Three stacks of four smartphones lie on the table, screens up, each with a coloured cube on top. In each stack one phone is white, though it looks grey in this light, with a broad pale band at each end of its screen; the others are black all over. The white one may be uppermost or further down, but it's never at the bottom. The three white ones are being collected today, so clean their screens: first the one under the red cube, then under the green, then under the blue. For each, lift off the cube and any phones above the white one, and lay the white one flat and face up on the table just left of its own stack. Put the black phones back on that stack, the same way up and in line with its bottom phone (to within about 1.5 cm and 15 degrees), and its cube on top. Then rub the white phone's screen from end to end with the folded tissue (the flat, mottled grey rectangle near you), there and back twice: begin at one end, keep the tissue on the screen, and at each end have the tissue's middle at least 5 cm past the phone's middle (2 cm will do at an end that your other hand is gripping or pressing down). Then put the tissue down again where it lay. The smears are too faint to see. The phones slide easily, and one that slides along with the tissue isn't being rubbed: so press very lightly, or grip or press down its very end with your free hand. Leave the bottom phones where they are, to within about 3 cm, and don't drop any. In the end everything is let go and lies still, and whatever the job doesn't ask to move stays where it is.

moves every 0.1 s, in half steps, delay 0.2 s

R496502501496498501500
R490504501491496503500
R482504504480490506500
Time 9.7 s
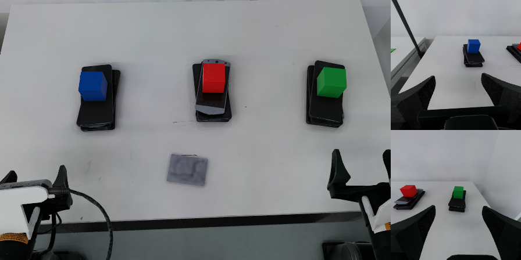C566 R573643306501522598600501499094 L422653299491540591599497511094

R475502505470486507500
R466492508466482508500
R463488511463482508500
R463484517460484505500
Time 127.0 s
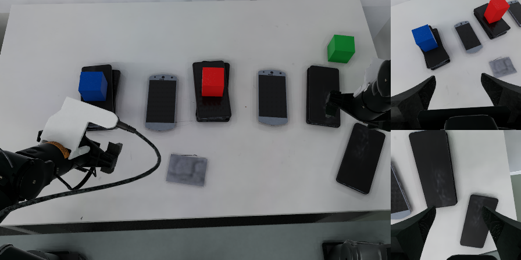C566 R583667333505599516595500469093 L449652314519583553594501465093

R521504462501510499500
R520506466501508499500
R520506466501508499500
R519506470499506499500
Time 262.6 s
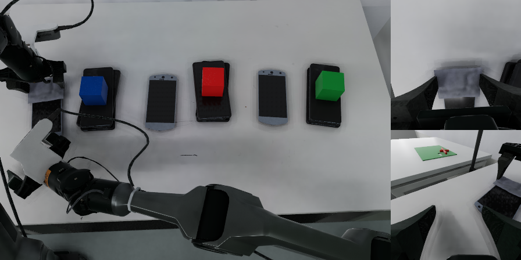C566 R403675315424547546552500585093 L406677358499600506598500518081

R515544510494506491500 L512498441
R516544507494506491500 L510500445
R514544509497504491500 L509500452
R514542509496504493500 L507500462
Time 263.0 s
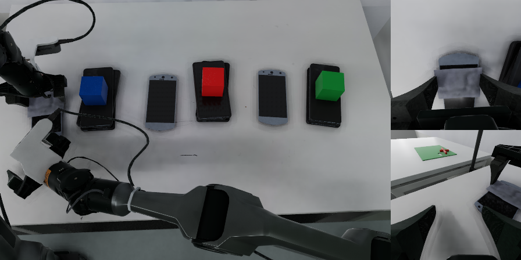C566 R403675315425547546552500585093 L407677348498600506598501518082

R514542509496506493500 L504498468
R514544509496506493500 L506498472
R515544510496506493500 L506500475
R516544507496506493500 L504500479
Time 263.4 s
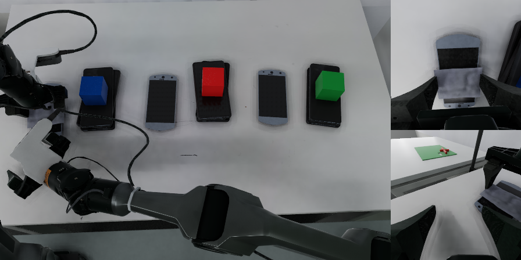C566 R403675315425547546552500586093 L409677342498600506599501517081

R516544507494504491500 L504500484
R516544507496504490500 L504500484
R516544507496504490500 L504500482
R514542509496506493500 L504500484
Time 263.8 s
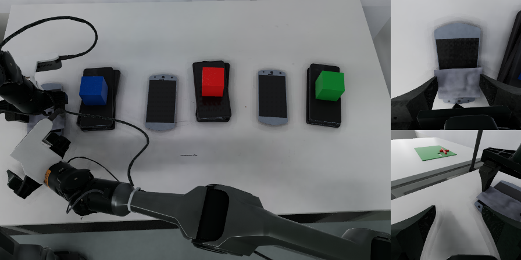C566 R403675315424547546552500585093 L409677339498600506598501517081

R514542509496506493500 L503502489
R514542509494506494500 L503502494
R514542509494506491500 L501502496
R514544509494506491500
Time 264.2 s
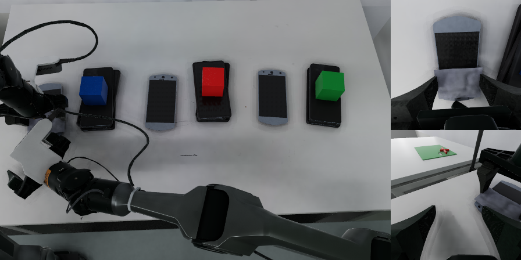C566 R403675315425547546552499586093 L410677337498600506599501517081

R514544509496504493500
R514542509496504493500
R516544507496506493500 L500500500
R516544507496504493500
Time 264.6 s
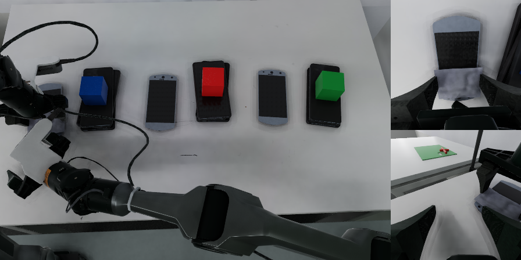C566 R403675315425547546552500585093 L410677337498600507599501517081

R516544507496504493500
R516544507494504491500
R514544509494504491500
R514544509494504491500
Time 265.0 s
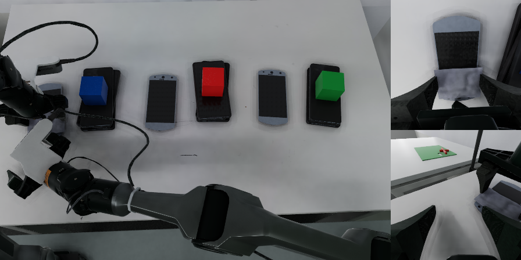C566 R403675315425547546552500585093 L410677337498600507599501517081

R514542509496506493500
R515542510496506493500
R514542509496506493500
R514544509496506493500
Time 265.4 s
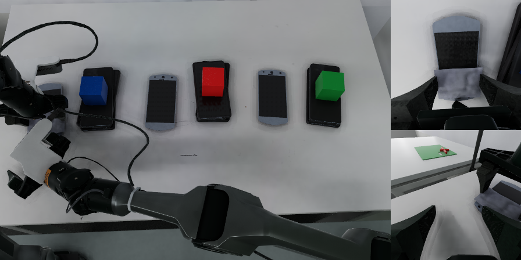C566 R403675315425547546552499586093 L410677337498600507599501516081

R514544509496504493500
R514544509496504493500
R513514510499504496500 L497486511501500501500
R507484513501504499500 L496474521
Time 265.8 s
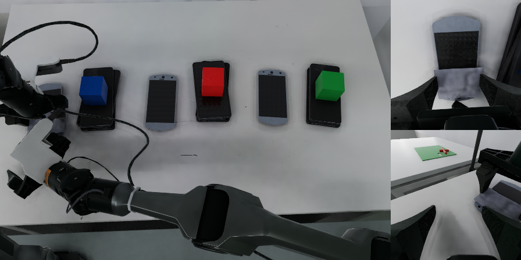C566 R403675315425547546552500585093 L410677337498600507599501516081

R507474513501504501500 L494470523
R521450496501504499500 L494448525507500501500
R536424476501504496500 L493428527507500501500
R557418475503506492500 L493438521506500503500
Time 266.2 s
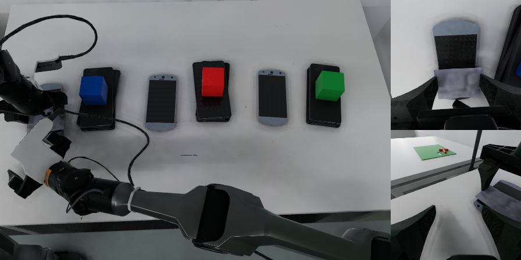C566 R404675315425548546553500585093 L410675338499600505599500516081

R565414478506504492500 L494454517508498503500
R564412482507500493500 L494470511508498503500
R566420496509500492500 L494476511508498503500
R573432509507502490500 L494476511508500503500
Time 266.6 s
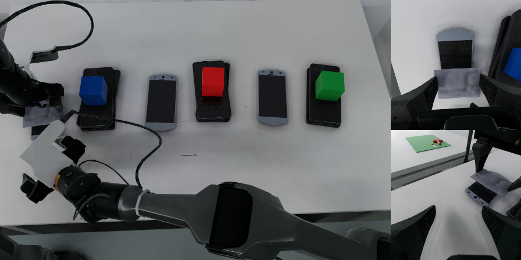C566 R415671311433556548557498582093 L410670340500600503599500516081

R575442516507502490500 L494476511508500503500
R578450525506504489500 L494480511507500504500
R579454529506504489500 L496486507
R578458530504504487500 L497494503
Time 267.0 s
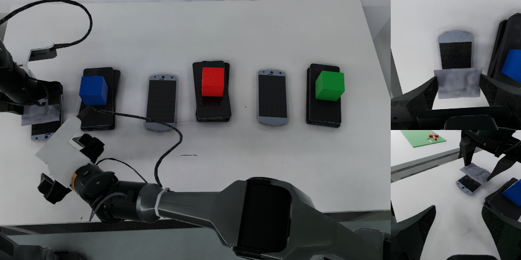C566 R428666311438562549558494581093 L409669341499600505599500516081

R579462529504506487500
R580468530503506489500
R579472529503504489500
R580476527503504489500 L503486500
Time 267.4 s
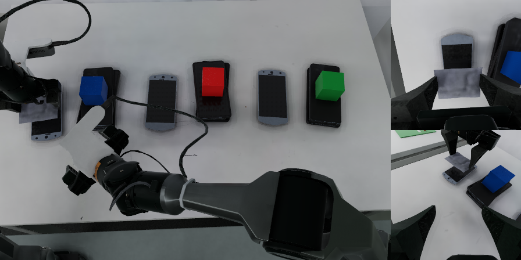C566 R440663314445567550561491579093 L409667341498600506599501516081

R580478527503504489500 L504472499
R579482526503504489500 L504464499500502500500
R580484525500504489500 L520458492500504500500
R582486523500504489500 L537454486500506500500
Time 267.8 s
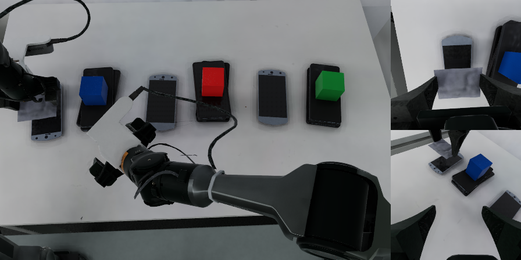C566 R456661317453572551565489575093 L409665341498600507599501517081

R580488522500504489500 L547452482500508500500
R580490522500504489500 L562468478499508499500
R582494520500504489500 L574488472499508499500
R580496519497504489500 L582502469499508499500
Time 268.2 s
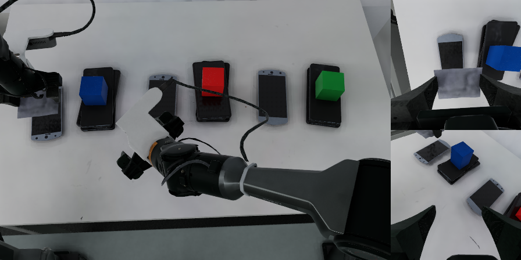C566 R471660320459575551568487572093 L414657339498600507599501513081

R581498516497506489500 L585510464497506500500
R582500515496506490500 L584510465499506499500
R582502512496506490500 L582510469500506500500
R581502510496504490500 L582512472500506500500
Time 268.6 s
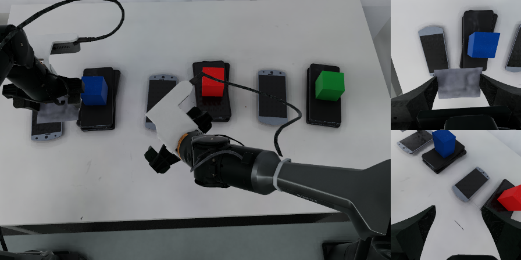C566 R484659321465579551571487569093 L426655335499600507600501509081

R581504508496504490500 L582512472500506500500
R581504508494506491500 L581512471500506500500
R581506505494506494500 L581512471500506500500
R581506502494506494500 L582512469500506500500
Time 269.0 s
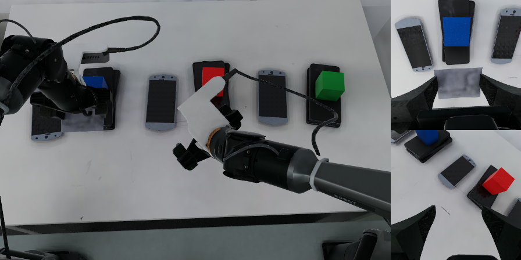C566 R500658322471582550575487565093 L441655329499600507600500505081

R579508501494506494500 L581512471500506500500
R578508499494508497500 L582512469499506501500
R579508498493508499500 L582512469499506501500
R578508496493510499500 L582512472499506501500
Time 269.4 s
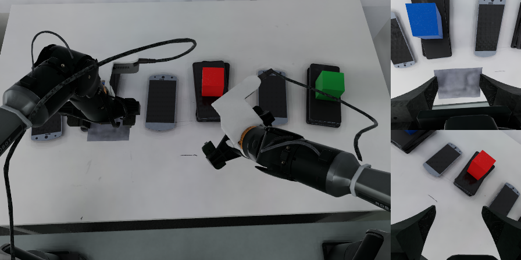C566 R513657321475584549579489560093 L453655324500600507600500502081

R576504495494510500500 L582512472499508501500
R576502495496512504500 L582514472499508501500
R576502495496512504500 L581516471497508503500
R572496496500514508500 L581518471497506503500
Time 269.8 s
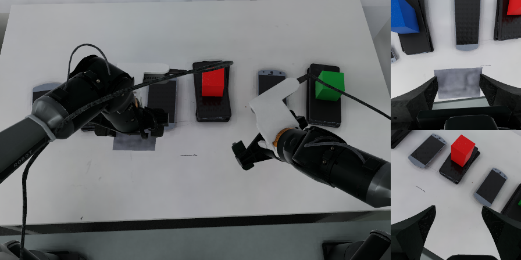C566 R529656319478585548585493552093 L469654318501600508600499497081

R568490498501516510500 L581520468496506504500
R565486500504516513500 L578522468497506506500
R538494504503508506500 L564546474497508506500
R511502509 L550570479497508506500
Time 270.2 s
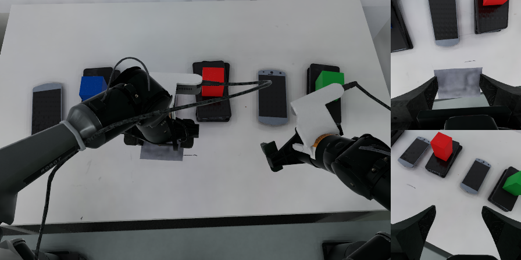C566 R543653316478583551591499541093 L483655314502600508600498493081

R496508513 L541582485499508504500
R493508516 L528582492500506503500
R493508516 L516576496500506503500
R491508517 L506566497500506503500
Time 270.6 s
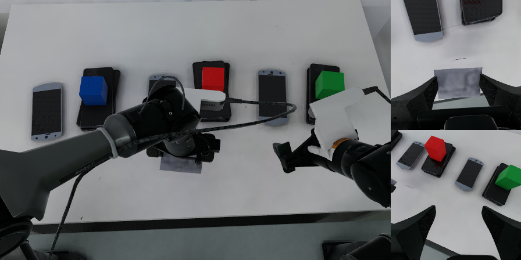C566 R547652315478582553592501538093 L491663310501600507599500490081

R493506516 L503556497500506503500
R491502514 L503548497500506503500
R494496511 L501542499500506503500
R496496507 L500538497500506503500
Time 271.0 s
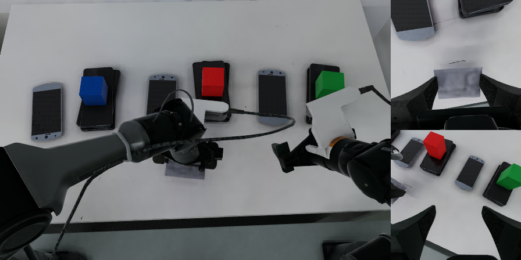C566 R547653316478583551592500539093 L492671310501600507599500489081

R497496503 L499534496500506503500
L499532496500506503500
L499534496
L497532497
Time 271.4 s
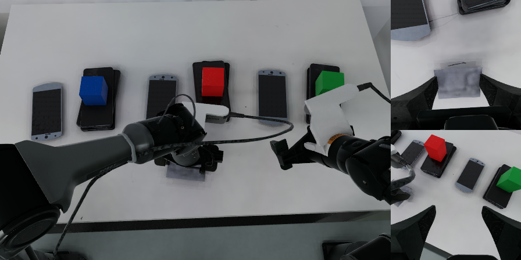C566 R546653317478582552592500540093 L493675310501600507599500488081

L497526497
L497520497
L497516497
L496516496
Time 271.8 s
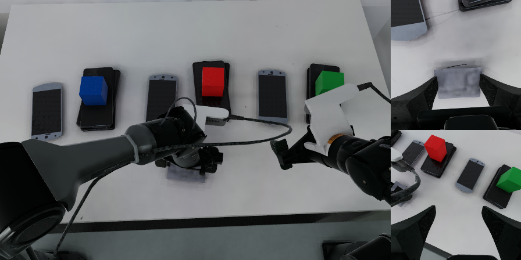C566 R546653317478582552592500540093 L493677310501600507599500488081

L496516496
L497514497
L500508497
hold
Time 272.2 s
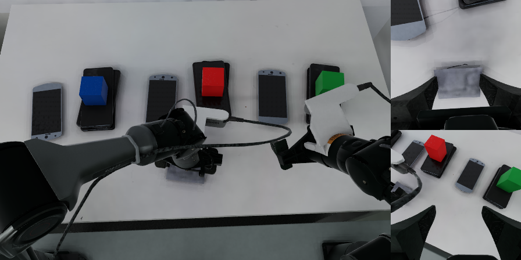C566 R546653317478582552592500540093 L492678310501600507599500487081

hold
hold
L499500499500500500514
L499500499500500500513
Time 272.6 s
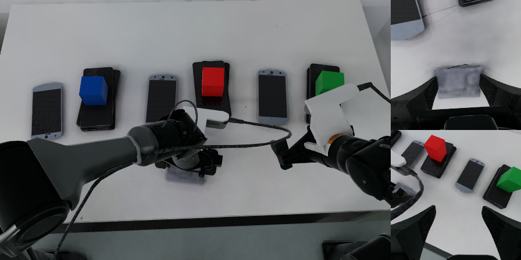C566 R546653317478582552592500540093 L492679309500600507599501486081

L499500499500500500508
hold
hold
hold
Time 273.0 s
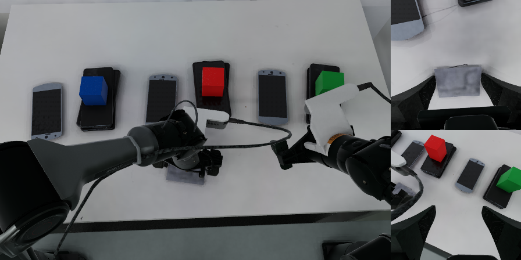C566 R546653317478582552592500540093 L493679309500600507599501486093

L499482499
L499466499
L490434493
L485406487
L477388483
L473386479
L480420483
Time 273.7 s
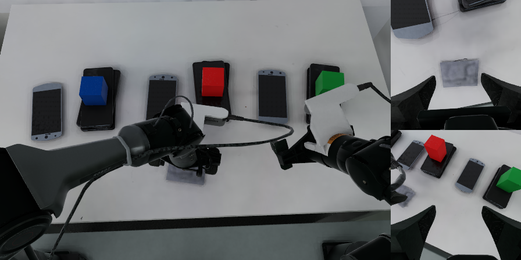C566 R546653317478582552592500540093 L491673308500600507599501485093

L490454490
L497480497
L503488500
L503488500
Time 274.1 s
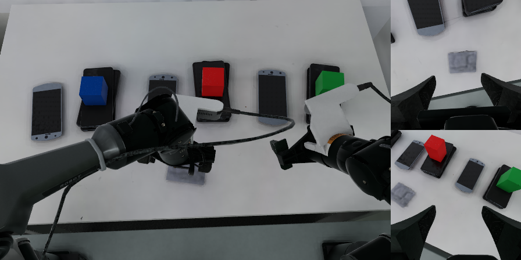C566 R546653317478582552592500540093 L488660306500600507599501485093

L504488501
L501490501
L500494500
hold
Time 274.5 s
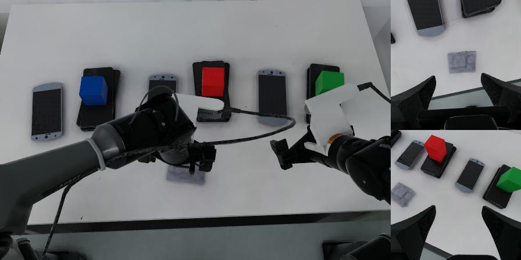C566 R546653317478582552592500540093 L488659306500600508599501485093

hold
hold
hold
hold
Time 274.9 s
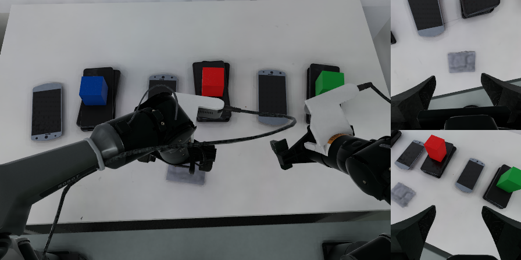C566 R546653317478582552592500540093 L488658306500600508599501485093

hold
hold
hold
hold
